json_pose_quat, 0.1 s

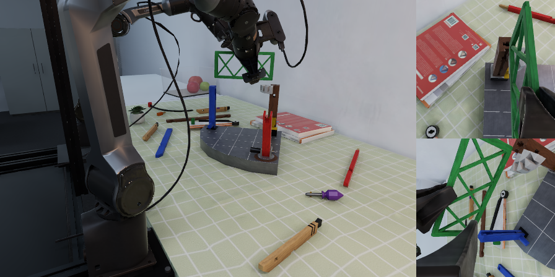R 391 -50 274, 56 64 -52, -3 -61 -79, 99. L 460 91 295, 51 -48 -71, -68 -73 1, 6. Camera -46 -676 337, 42 84 -34, 89 -45 0
{"right": {"position": [0.391, -0.050, 0.274], "rotation": [0.416, -0.860, 0.141, -0.258], "gripper": 0.099}, "left": {"position": [0.460, 0.091, 0.295], "rotation": [0.142, 0.861, -0.337, 0.354], "gripper": 0.006}}

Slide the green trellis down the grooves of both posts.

{"right": {"rotation": [0.416, -0.860, 0.142, -0.258], "gripper": 0.100}, "left": {"position": [0.461, 0.092, 0.290], "rotation": [0.142, 0.860, -0.336, 0.357], "gripper": 0.000}}
